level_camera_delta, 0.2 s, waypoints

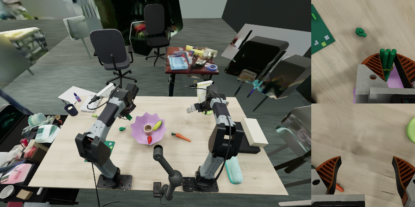R 286 714 552, -14 90 41, 96 2 28, 102. L -201 639 474, -26 91 33, 63 -10 77, 29. Camera 877, -1 75 66, 100 1 0

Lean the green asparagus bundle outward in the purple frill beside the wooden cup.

R524502530508493500504 L534486507509499506495
